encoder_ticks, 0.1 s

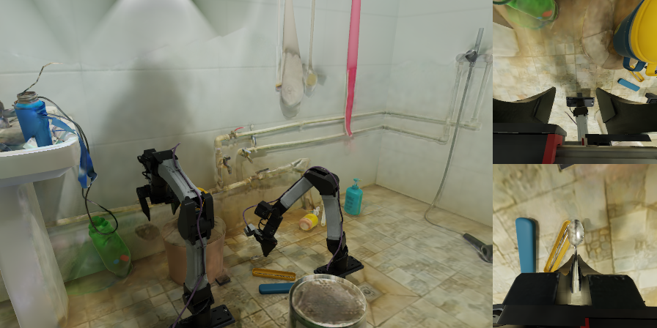R joints 32 102 52 -20 -21 -42, 262 -102 87, 7 47 -88, 98 -20 -3, 5. L joints 11 86 110 -88 5 10, 274 353 402, 46 -1 -89, 0 -100 1, 87. Camera -817 584 958, 83 -45 -32, -48 -88 0
2411,3210,2636,1819,1805,1567,5,2172,3024,3300,1051,2111,2156,87

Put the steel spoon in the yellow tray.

2491,3080,2465,1986,1937,1878,0,2172,3024,3300,1051,2111,2156,87
